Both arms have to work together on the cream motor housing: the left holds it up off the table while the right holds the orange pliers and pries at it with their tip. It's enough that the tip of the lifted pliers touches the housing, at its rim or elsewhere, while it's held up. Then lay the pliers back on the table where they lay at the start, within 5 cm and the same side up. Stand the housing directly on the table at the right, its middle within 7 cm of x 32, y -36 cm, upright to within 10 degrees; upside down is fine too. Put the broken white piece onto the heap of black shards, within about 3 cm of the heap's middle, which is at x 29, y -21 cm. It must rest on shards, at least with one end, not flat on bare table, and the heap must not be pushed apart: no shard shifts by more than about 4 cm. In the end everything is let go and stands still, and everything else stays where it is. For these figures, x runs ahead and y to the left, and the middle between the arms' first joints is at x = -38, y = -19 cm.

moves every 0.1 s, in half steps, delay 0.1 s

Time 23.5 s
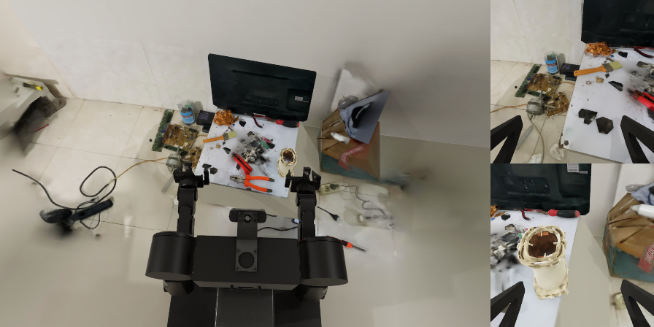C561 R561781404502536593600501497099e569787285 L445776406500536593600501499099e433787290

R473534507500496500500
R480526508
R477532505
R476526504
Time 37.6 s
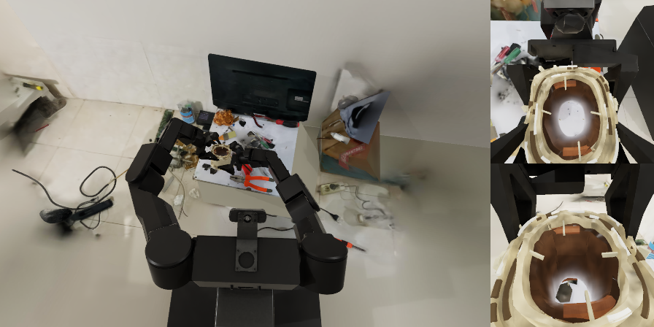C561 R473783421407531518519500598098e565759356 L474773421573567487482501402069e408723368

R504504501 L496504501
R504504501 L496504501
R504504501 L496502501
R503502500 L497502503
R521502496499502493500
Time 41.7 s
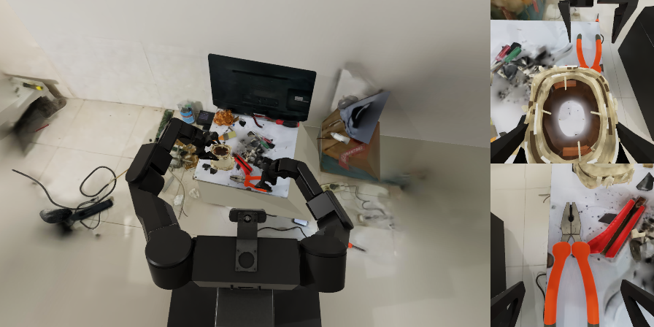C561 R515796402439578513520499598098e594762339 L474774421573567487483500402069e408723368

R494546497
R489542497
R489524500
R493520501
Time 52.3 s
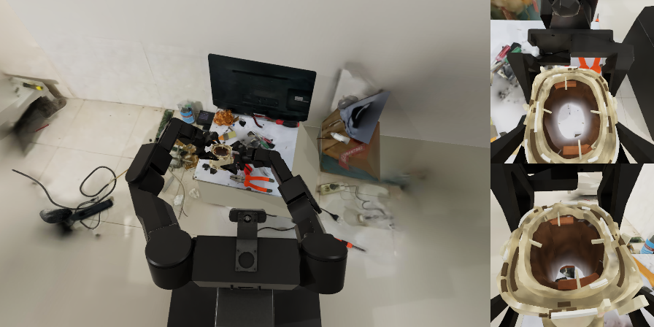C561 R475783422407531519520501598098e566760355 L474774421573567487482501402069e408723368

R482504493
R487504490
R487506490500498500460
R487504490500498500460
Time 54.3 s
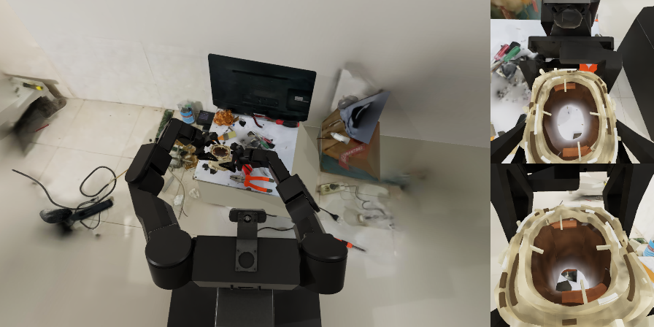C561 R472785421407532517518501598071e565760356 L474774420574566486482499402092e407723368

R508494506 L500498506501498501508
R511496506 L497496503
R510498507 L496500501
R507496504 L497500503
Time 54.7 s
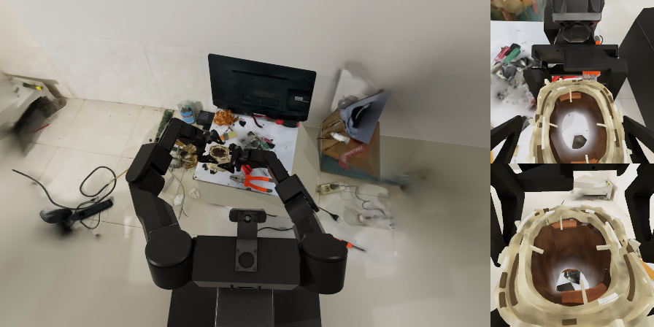C561 R472784420407532517518501598071e564760356 L474773421573567487482500402099e408723368

R507498504 L496500501
R507498504 L494500500
R525492506501510501490 L480490503500494500500
R540488506501518501490 L469482505500490500500e469464491
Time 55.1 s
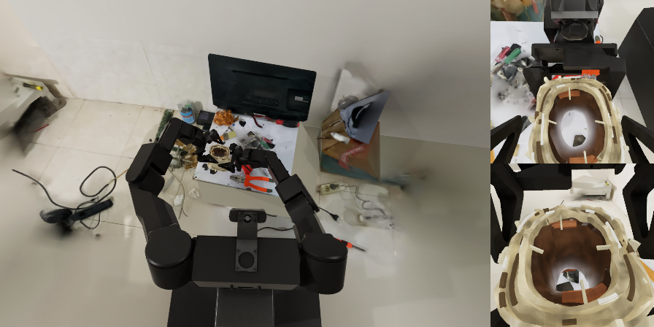C561 R474784422408533520521500598071e566761353 L474772422574566488484500401099e406721367

R559482504500522503490 L446478505500486503500e455452485
R565476506500522503490 L436476501500484506500
R559468509504518504490 L448480501501486504500
R559466512504516504490 L458484494499490504500
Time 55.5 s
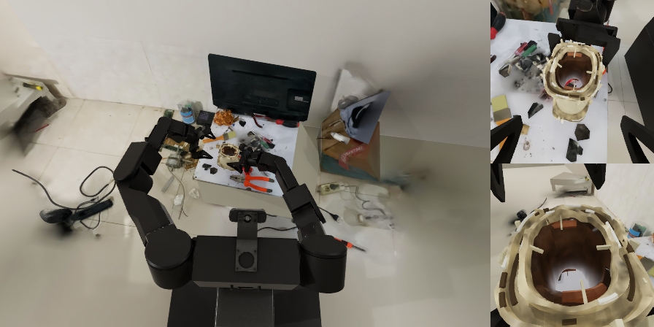C561 R485784423412534532534501594071e572766346 L466767424575566496494501400099e400715365

R561468513501518504490 L463478497499490501500
R568472515501518501490 L458476499501490501500
R542482506501510501490 L467486498500492500500e478472486
R542486512501512501490 L479494496499496501500e486476491
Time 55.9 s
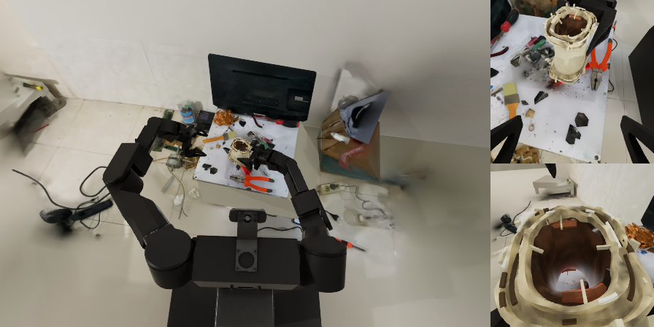C561 R500779426416533544546500589071e579768341 L458762425575566503503501400099e394711362

R552488519500518503490 L485494493499498504500
R565484523501520504490 L483492497499494501500
R551492515501514501490 L482496496
R546494519500514500490 L489502494
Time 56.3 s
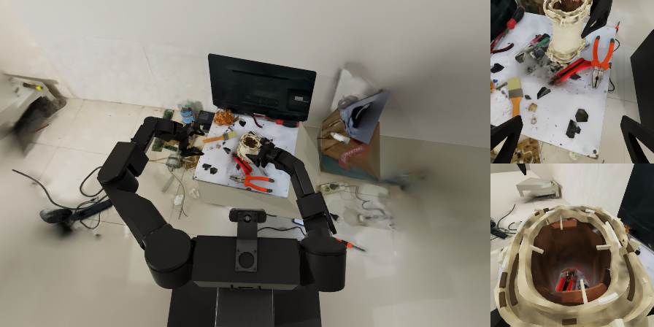C561 R511777430422532554557500582071e583769338 L456761425574567505506500400099e393708361

R551494523499518501490 L497502494
R563496530500524503490 L497502494
R548498520501516501490 L497502494
R545502520500514500490 L497502494
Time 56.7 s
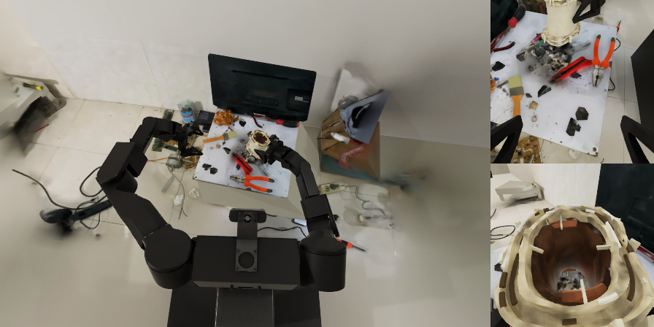C561 R521776435430531564568501574071e585770335 L456761424574567504506500400099e392708360

R551502532500520500490 L497502497
R565506540500526500490 L496502499e499488501
R544508525499516499490 Le500486503
R538514530499514499490 L496500499
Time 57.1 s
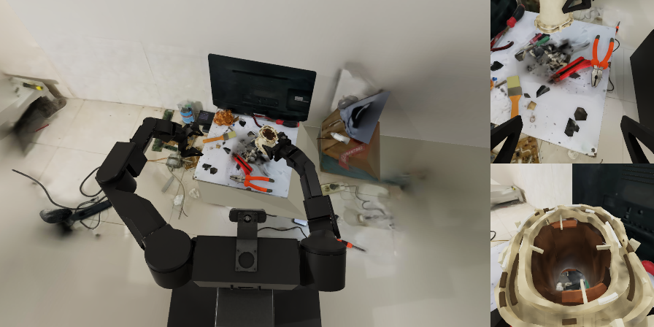C561 R530777441439531573577501564071e586769335 L455761424574567504506500400099e392707360

R543516547499520499490
R554516561497526500490
R533500543500516500490
R521496541501514501490
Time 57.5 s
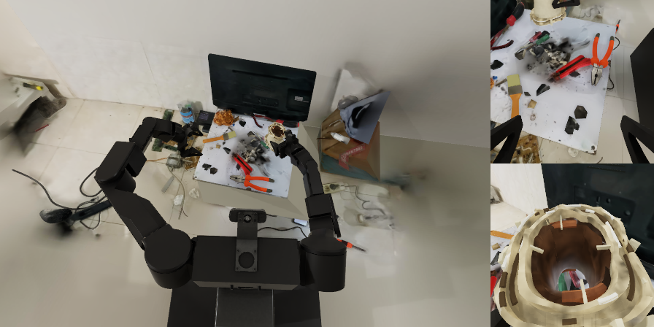C561 R539781448450533580585500553071e586768336 L455761424574567504506500400099e392706360

R528504554501520501490
R540510564499524501490
R528504543500516500490
R522512540500514500490
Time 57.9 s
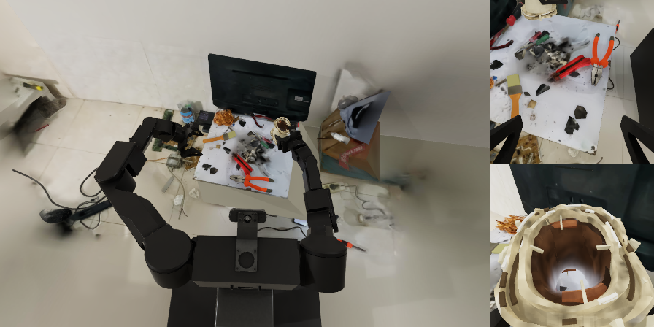C561 R547782458462533587592500540071e584766341 L455761424574567504506500400099e392706360

R523526547501518501490
R523528547499518501490 Le503488503
R514534531496512501490 Le503486503
R507534521497508500490
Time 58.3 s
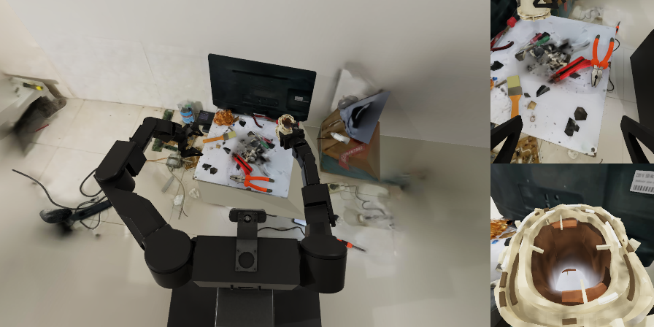C561 R553788465472532591596500530071e581764345 L456761424574567504506500400099e392705361

R501532516497506500490
R497524514500504500490
R494516514500504500490
R493508513
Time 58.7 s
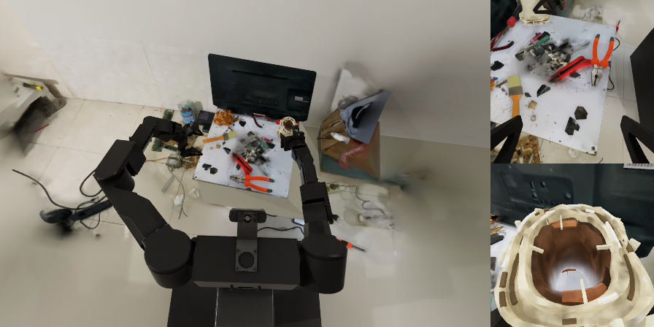C561 R555795466476533591597501525071e579763347 L455760424574567504506500400099e392704361

R489502511
R491502511501500499490
R491504511
R489508511500502497490
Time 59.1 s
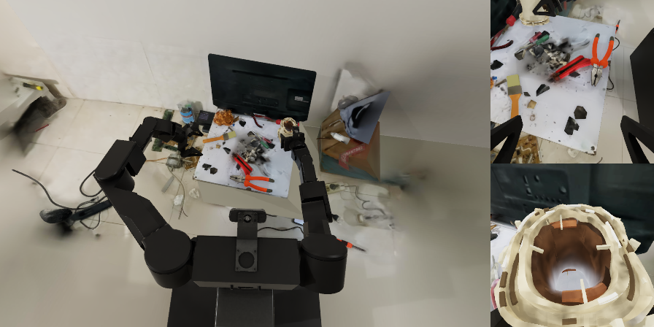C561 R555797467477532592597501524071e579762349 L455761424574567504506500400099e392704361

R490508510
R487504507
R489502506 Le503490503
R489502503 Le503490503
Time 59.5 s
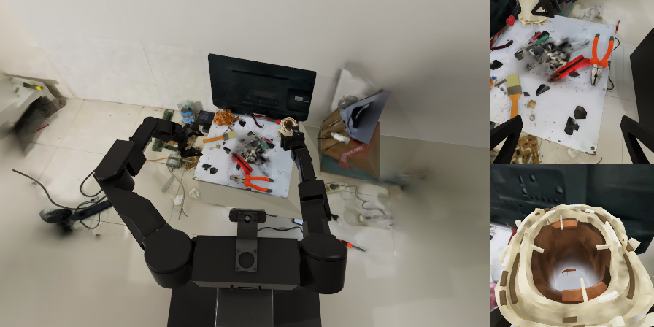C561 R555797468479531593598501522071e578762350 L456761424575566504506499400099e392704361

R489502503
R489502503
R489502503
R489502503
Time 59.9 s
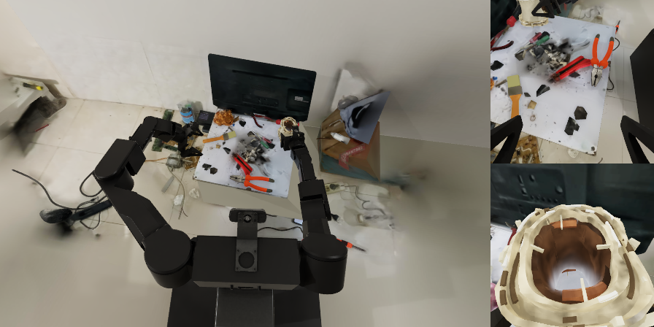C561 R555797468479532592598501522071e578761350 L455761424574567504506500400099e392703361

R490502501
R493502499
hold
hold
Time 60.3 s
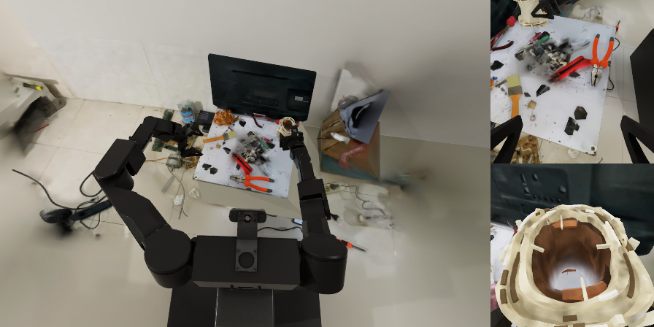C561 R554797468479532592597500523071e577761350 L455761424574567504506500400099e392703361

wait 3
R500502500500500500529
R500502500500500500529
R501502499500500500526
R500500500500500500507
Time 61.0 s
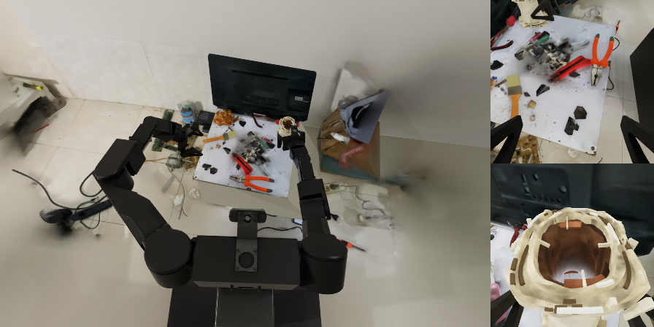C561 R554797468478532592597500523095e577761350 L455761424574567504506500400099e392703361

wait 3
R501500496
R504500493
R514496472494500500500
R529500447487500498500
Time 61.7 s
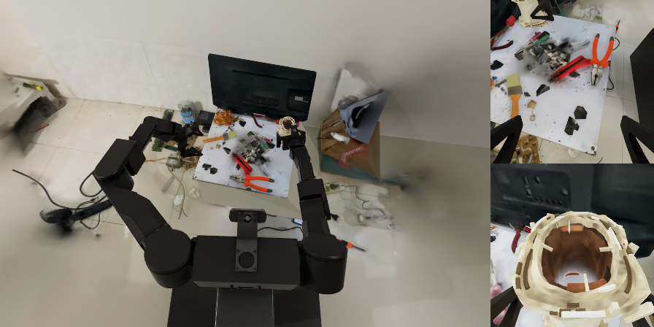C561 R552797467477535591597500524098e578763347 L455761424574567504506500400099e392703361

R543492433486502497500
R553480434486504497500
R542462448490504498500
R511466448482504498460
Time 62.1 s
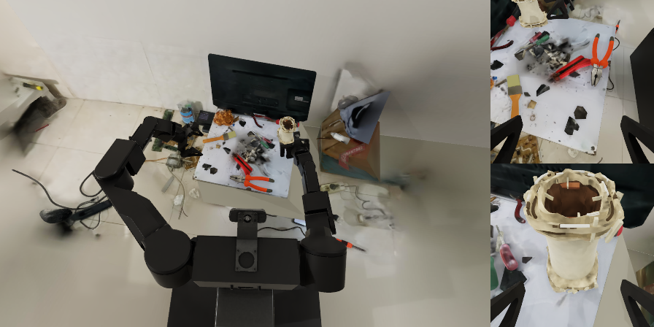C561 R559798453479549585597499524098e583769337 L455761424574567504506500400099e392703361

R488476442472502500460
R457480458477502503460
R441484479482504504460
R417490486480500505469
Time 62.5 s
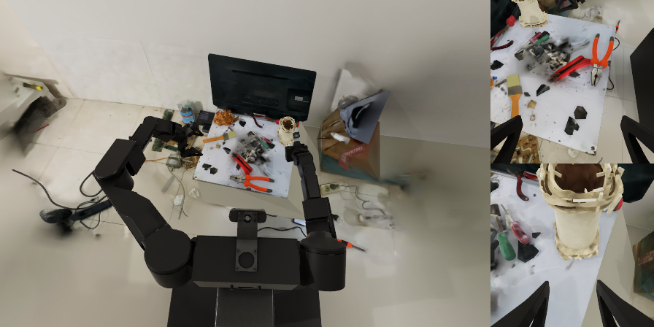C561 R553797444483567573598503520032e581772333 L455761424574567504506500400099e392703361

R446490494489500503485
R453486498490500501500
R449490494480502500500
R425488492479500501500
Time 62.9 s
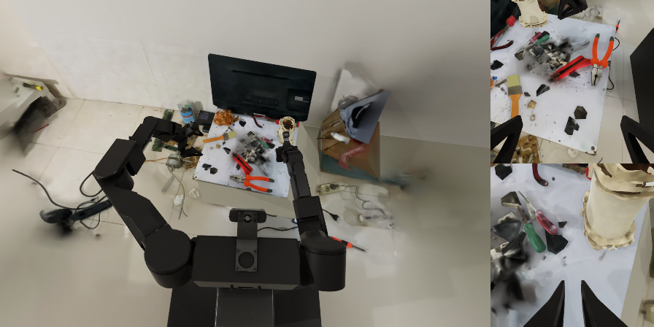C561 R544798441483575564598506518016e574773336 L455761424574567504506500400099e392703361

R438488499490498501500
R446494497489500503500
R453504490477504500500
R429500491476502501500
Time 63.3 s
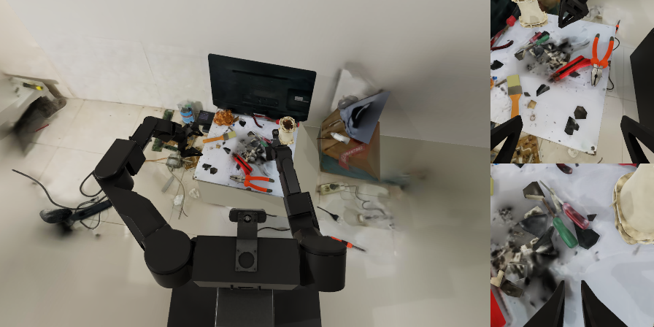C561 R532798438484584552598509515016e565772340 L455761424574567504506500400099e392703361

R439492498487498501500
R446498497486500500500
R453508490476504498500
R435504491476502501500e470470538
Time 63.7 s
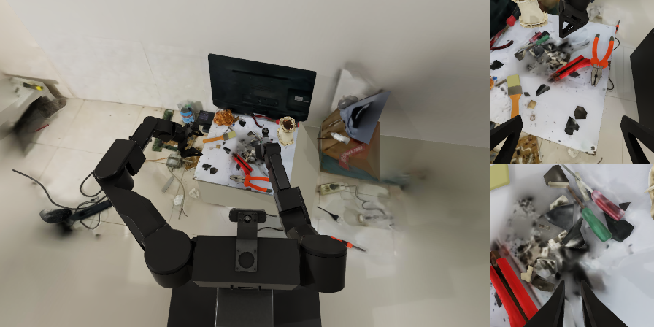C561 R520799436484590540599512513016e557770345 L455761424574567504506500400099e392703361

R442496495487498501500e483474534
R463506497487498498500
R475518494482506501500
R468518495482504501500
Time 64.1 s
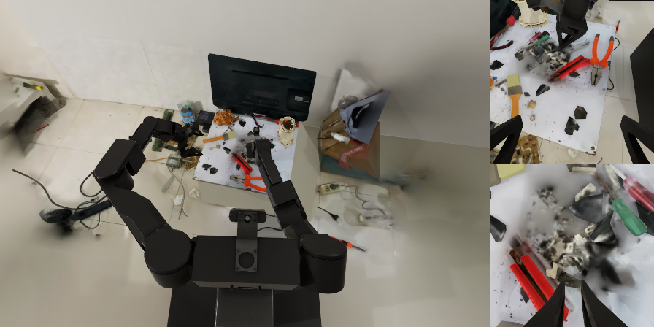C561 R511799435485594531599512510016e552765351 L455761424574567504506500400099e392703361

R466508497486502503500e491472528
R480506500490502501500e502472528
R497506503494500494500
R508508503494504497500
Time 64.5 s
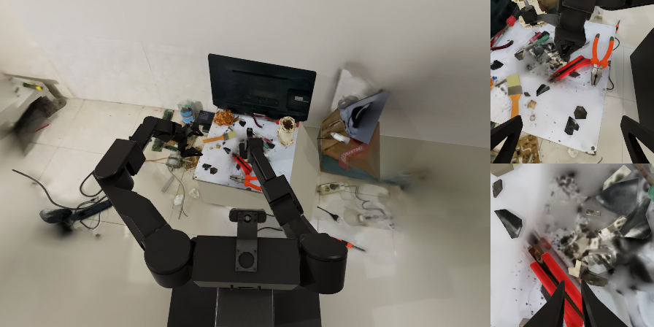C561 R504800434485596524599514509016e549761355 L455761424574567504506500400099e392703361

R501510501492504500500
R499510501492504500500e507478521
R491510503490504501500e505472526
R501510507496502496500
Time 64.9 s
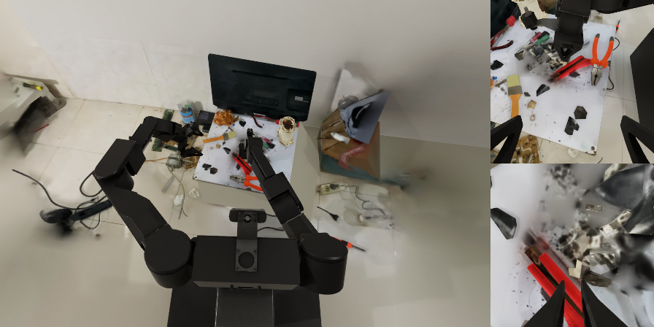C561 R502802434485597519599514506016e549759357 L455761424574567504506500400099e392703361

R507508504
R504506499
hold
hold
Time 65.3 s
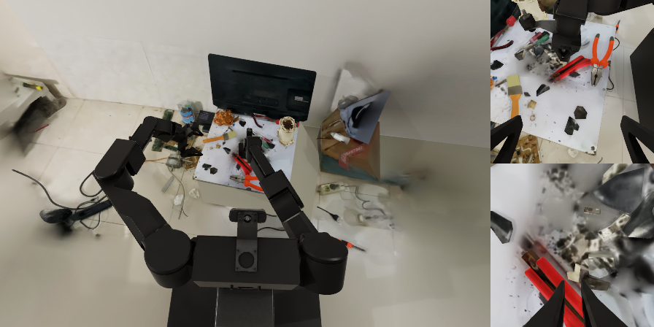C561 R503803434486597519599513504016e549757359 L455761424574567504506500400099e392703361

hold
hold
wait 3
R500504506
R500512511
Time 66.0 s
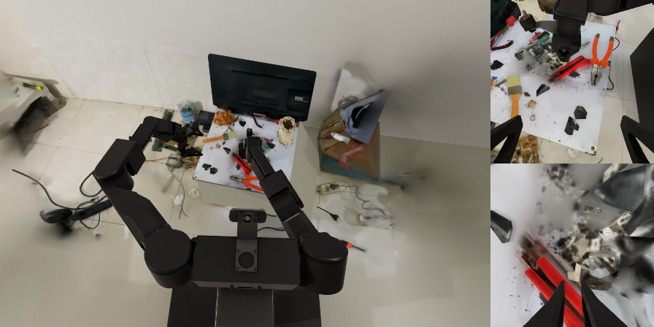C561 R503803435486597519599514504016e549757359 L455761424574567504506500400099e392703361

R500510506
R496510501
R490510504e501482513
R491512506e501478518
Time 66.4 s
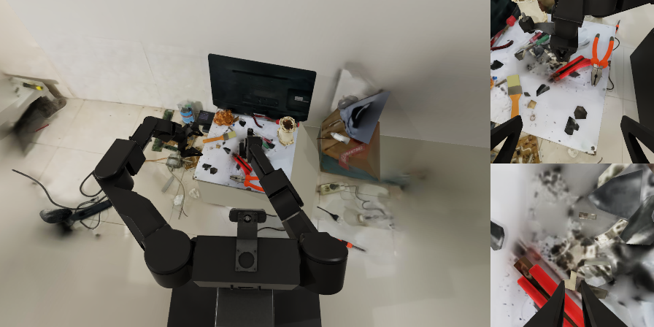C561 R502806435483597517599517503016e549755360 L455761424574567504506500400099e392703361

R510506510501500493500
R511512506
R504518501
R501512499
